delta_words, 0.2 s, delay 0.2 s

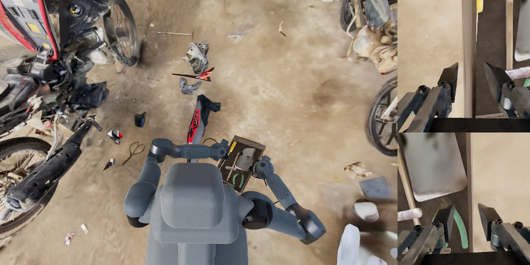R 359 1435 297, -4 99 12, 84 10 -53, 35. L 166 1434 411, 21 97 14, 86 -11 -50, 35. Camera 1522, -1 92 39, 100 1 0

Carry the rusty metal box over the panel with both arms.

R right 4 down 10 tipaway 0 close 1 L left 1 down 10 away 1 tipaway 0 close 1
